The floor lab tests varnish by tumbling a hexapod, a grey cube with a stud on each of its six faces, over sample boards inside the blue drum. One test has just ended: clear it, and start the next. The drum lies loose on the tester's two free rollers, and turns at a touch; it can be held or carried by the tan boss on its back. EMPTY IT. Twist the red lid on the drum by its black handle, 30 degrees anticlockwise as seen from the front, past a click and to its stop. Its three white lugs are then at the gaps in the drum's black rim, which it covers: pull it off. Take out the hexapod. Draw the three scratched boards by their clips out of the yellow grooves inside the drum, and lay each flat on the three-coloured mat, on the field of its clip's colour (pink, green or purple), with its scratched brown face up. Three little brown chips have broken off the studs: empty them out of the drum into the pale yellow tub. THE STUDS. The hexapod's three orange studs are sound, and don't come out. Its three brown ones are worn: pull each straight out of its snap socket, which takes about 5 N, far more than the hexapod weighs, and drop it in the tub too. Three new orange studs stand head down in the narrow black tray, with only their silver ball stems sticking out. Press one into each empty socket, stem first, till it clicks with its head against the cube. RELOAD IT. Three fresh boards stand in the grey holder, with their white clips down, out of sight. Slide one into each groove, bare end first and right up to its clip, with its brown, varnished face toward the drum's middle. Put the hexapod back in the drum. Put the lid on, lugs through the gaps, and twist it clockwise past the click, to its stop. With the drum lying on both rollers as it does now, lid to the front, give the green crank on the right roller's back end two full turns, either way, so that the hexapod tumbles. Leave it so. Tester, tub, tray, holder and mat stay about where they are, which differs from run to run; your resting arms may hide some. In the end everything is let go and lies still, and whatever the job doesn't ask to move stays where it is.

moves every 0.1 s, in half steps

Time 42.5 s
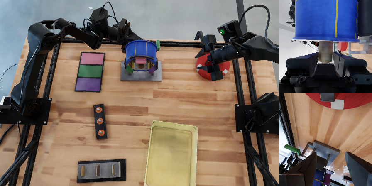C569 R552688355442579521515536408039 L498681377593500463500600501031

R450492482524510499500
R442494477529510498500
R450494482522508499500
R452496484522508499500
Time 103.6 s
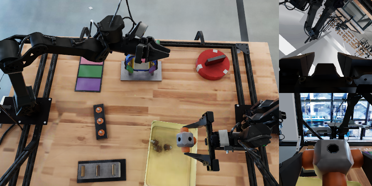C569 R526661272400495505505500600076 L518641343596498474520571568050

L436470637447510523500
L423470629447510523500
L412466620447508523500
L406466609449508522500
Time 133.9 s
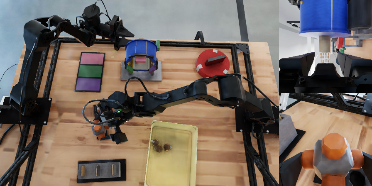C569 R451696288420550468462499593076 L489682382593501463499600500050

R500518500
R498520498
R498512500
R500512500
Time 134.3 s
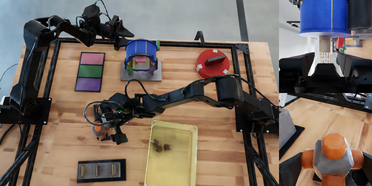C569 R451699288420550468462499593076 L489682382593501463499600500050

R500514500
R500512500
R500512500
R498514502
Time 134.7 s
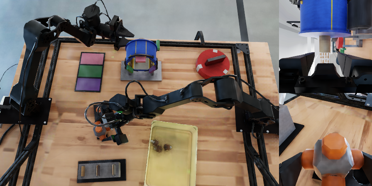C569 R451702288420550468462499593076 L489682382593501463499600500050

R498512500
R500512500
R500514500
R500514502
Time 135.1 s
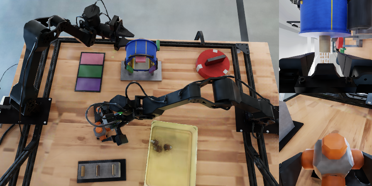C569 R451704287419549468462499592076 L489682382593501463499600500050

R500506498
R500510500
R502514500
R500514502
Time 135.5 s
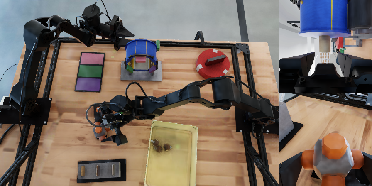C569 R451703287419548467462498592076 L489682382593501463499600500050

R502518500
R502514500
R504514501
R504516501
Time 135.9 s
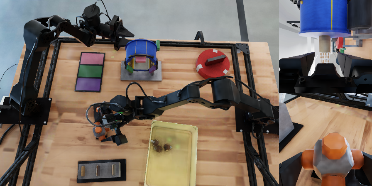C569 R450703287418547467462498592076 L489682382593501463499600500050

R504516501
R504514501
R504514501
R504514501
R504514501
R504514501
R504514501
R504514501
R504514501
R504514501
R504514501
R504514501
R504514501
R502514500503500492490
R502514498505500489490
R502512500503500492490
R504514501
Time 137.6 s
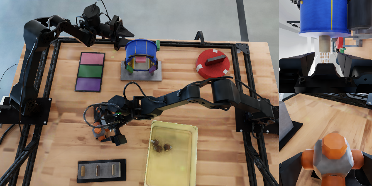C569 R450704287420551468462498592076 L489682382593501463499600500050

R504502501498500498490
R504488501498500502490
R506484501
R504478499
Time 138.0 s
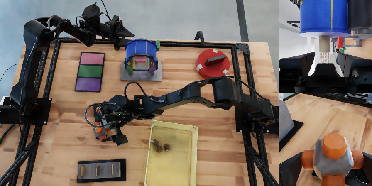C569 R451703287420551468462499592076 L489682382593501463499600500050

R502472498
R500466500
R523464509
R544462516
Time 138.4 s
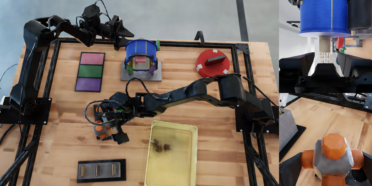C569 R454697288421551468462499592076 L489682382593501463499600500050

R562476522502502500490
R565490524
R569498525
R544496518
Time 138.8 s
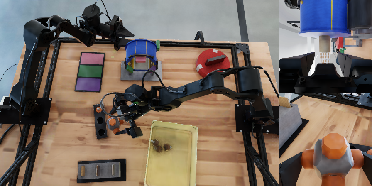C569 R467694293420552469463499593076 L489682382593501463499600500050

R544494518
R558492521500502502490
R569494525
R544498518
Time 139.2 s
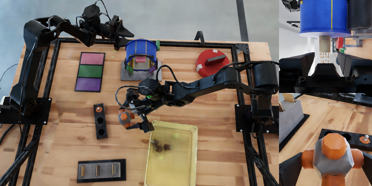C569 R477693297419551470464499593076 L489682382593501463499600500050

R544496516
R558498519
R569500527500502500490
R544498518
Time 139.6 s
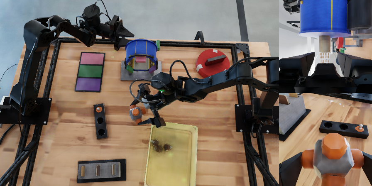C569 R488692301419551470465499594076 L489682382593501463499600500050

R544500516
R556500521
R569506525502502500490
R544504516
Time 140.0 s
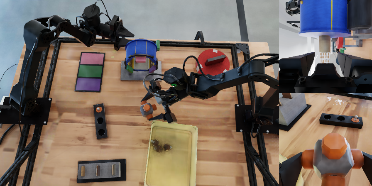C569 R499692305419551471466499594076 L489682382593501463499600500050

R544504516
R556504521
R569510527
R544506516
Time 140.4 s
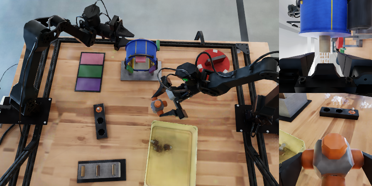C569 R510693309418550471466499594076 L489682382593501463499600500050

R544508516
R556512521502502500490
R567514527
R544508516
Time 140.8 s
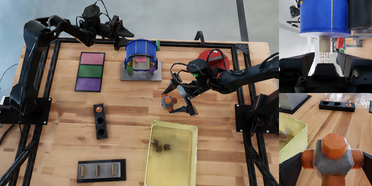C569 R521695313418550472467499595076 L489682382593501463499600500050

R544510516
R556514521
R567518527500502500490
R546510516
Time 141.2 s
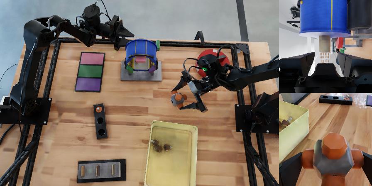C569 R531697317418550473468499595076 L489682382593501463499600500050

R542512515
R546514518
R546514518502500500490
R537510513
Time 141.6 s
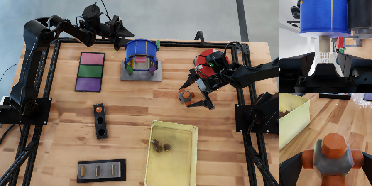C569 R540699320417550473468499595076 L489682382593501463499600500050

R523506509
R515512506
R510516503
R508516503
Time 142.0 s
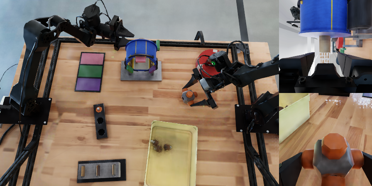C569 R543702321417549473468499595076 L489682382593501463499600500050

R506512503
R506512503
R504510502
R504508501
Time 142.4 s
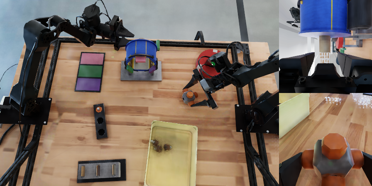C569 R544704322417549473468499595076 L489682382593501463499600500050

R502508500
R502510500
R500506500
hold
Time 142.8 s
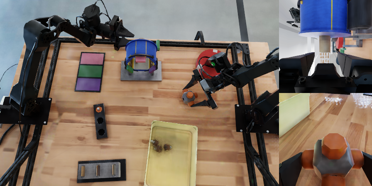C569 R544705322417548472468498595076 L489682382593501463499600500050

hold
hold
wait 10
R500506500
R500508500
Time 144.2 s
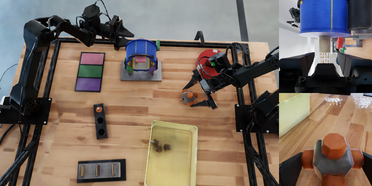C569 R543704322416547472467498594076 L489682382593501463499600500050

R502506498
R502504498
R502490498504502486490
R502474498507504473490
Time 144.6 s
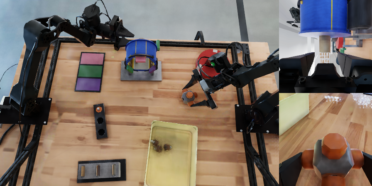C569 R544704322420554474468498595076 L489682382593501463499600500050

R502476498510502465490
R500482500510502467490
R498492502512502465490
R500498502513502463490
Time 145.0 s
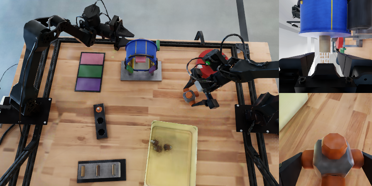C569 R545702322436574479468499595076 L489682382593501463499600500050

R500500502513502461490
R500498502513502461490
R500498500513502461490
R500500500511500463490
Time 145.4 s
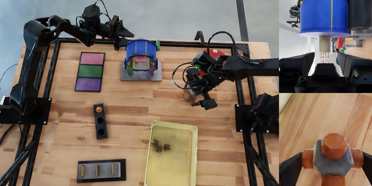C569 R545702322459590487468499595076 L489682382593501463499600500050

R500500500511500463490
R500500500513502461490
R502500500513502461490
R502500502513502461490
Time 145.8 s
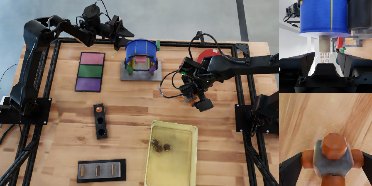C569 R546702322486599495467500595076 L489682382593501463499600500050

R502500502513502461490
R502500500513500461490
R502498500511502461490
R502498500511502463490
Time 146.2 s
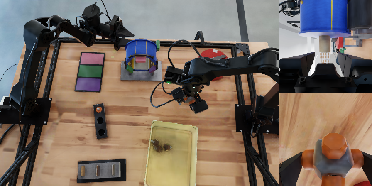C569 R547702322513599504467501594076 L489682382593501463499600500050

R504498501513502461490
R504500501513500461490
R500510500513500461490
R502522500511502461490
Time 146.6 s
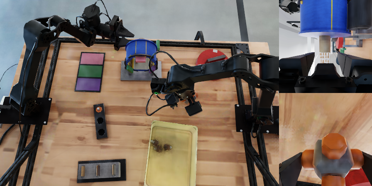C569 R547704323539591513467501594076 L489682382593501463499600500050

R500526500507502477490
R498522500503500490490
R500518500
R498516502
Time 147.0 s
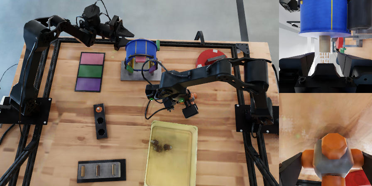C569 R547708323546587515468501595076 L489682382593501463499600500050

R500508500
hold
hold
R500500500500500500514
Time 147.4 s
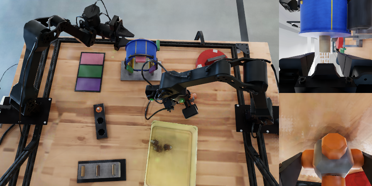C569 R547709323546587515468501595076 L489682382593501463499600500050

hold
hold
hold
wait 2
R498500500496502514500
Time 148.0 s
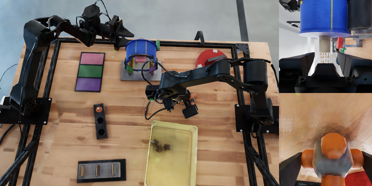C569 R547709323546588515468500595078 L489682382593501463499600500050

R498502502493502527500
R496502501489502537500
R496500499487500539500
R496498499487498539500
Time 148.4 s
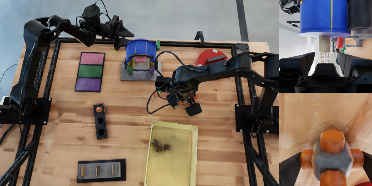C569 R547709323523597508469500595078 L489682382593501463499600500050

R496500499489498541500
R498498500489500539500
R496498499487500539500
R496498499487498539500
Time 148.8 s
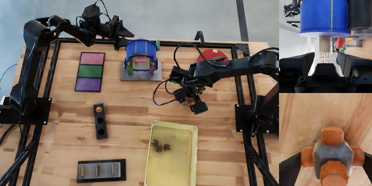C569 R547710323497600499469500595078 L489682382593501463499600500050

R496498499487498541500
R496496499489498541500
R496496499489498539500
R498498500489498539500
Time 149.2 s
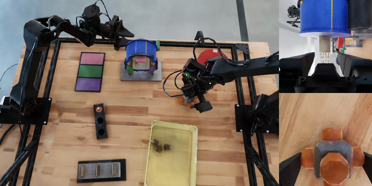C569 R546710322470595491469500595078 L489682382593501463499600500050

R496498499487498539500
R498498500487498539500
R498496500489498539500
R498496500489498539500
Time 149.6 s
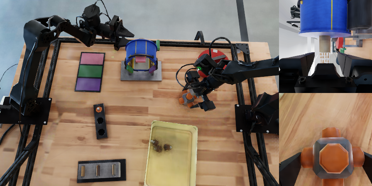C569 R545709322445582483469500595078 L489682382593501463499600500050

R498496500487498539500
R500496500487498539500
R500498500489498539500
R500498498489498539500
